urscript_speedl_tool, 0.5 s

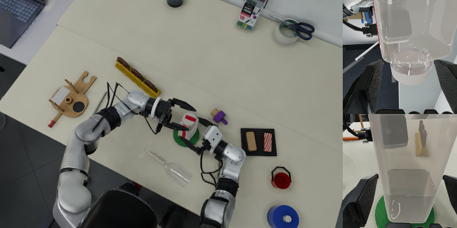R 59 873 247, -79 16 59, 60 1 80, 75. L 52 777 251, 93 -7 -36, 36 1 93, 56. Camera 940, 0 95 32, 100 0 0

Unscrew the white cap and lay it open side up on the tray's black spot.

speedl(in_tool([0.000, 0.000, 0.000, 0.02, 0.01, 0.01]), a=5) # right
rq_move(190) # right
speedl(in_tool([0.001, -0.001, 0.000, 0.01, 0.00, 0.00]), a=5) # left
rq_move(255) # left
